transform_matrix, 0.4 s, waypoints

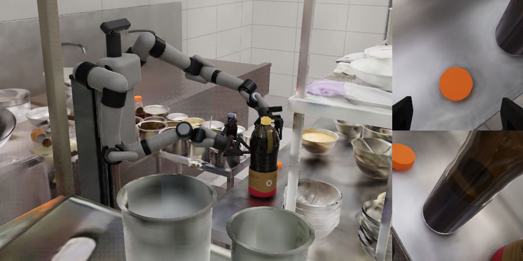R 532 11 104, 83 39 -40, 54 -70 46, 89. L 611 183 111, 45 -54 -71, -76 -65 2, 61. Camera 911 -1595 792, -32 88 -34, 94 34 0
right matrix: 0.104 0.544 0.832 0.532 0.597 -0.703 0.386 0.011 0.795 0.457 -0.398 0.104; gripper: 0.089
left matrix: 0.471 -0.758 0.451 0.611 -0.528 -0.652 -0.544 0.183 0.707 0.018 -0.707 0.111; gripper: 0.061

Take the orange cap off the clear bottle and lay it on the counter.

right matrix: 0.101 0.543 0.833 0.532 0.596 -0.704 0.386 0.011 0.796 0.458 -0.395 0.106; gripper: 0.090
left matrix: 0.480 -0.752 0.453 0.610 -0.525 -0.659 -0.538 0.183 0.703 0.021 -0.711 0.111; gripper: 0.062
